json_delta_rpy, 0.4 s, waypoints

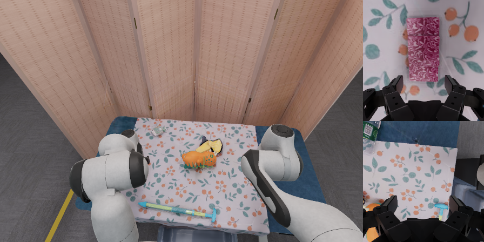R 331 -254 301, -2 0 -100, -100 3 2, 85. L 515 353 43, -1 0 -100, -4 100 0, 69. Camera -67 51 1134, 66 4 -75, 3 -100 -2

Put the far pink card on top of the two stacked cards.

{"left": {"position": {"x": 0.4, "y": -0.8, "z": -23.5}, "rotation": {"roll": 0.1, "pitch": 0.1, "yaw": 0.1}}}
